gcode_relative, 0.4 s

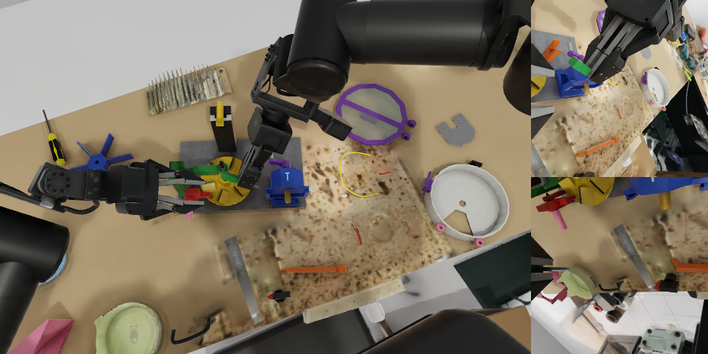R 392 -19 225, -41 61 -68, -77 17 62, 8. L 396 75 237, -17 -78 -60, -87 40 -28, 28. Camera 167 39 822, 33 -14 -93, -38 -92 0

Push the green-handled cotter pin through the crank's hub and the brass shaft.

T1 G91 G1 X0.6 Y-0.2 Z0.1 A-0.1 B-0.1 C-0.1 S0.0
T2 G91 G1 X8.6 Y-13.9 Z26.1 A3.4 B-22.3 C-14.6 S28.4
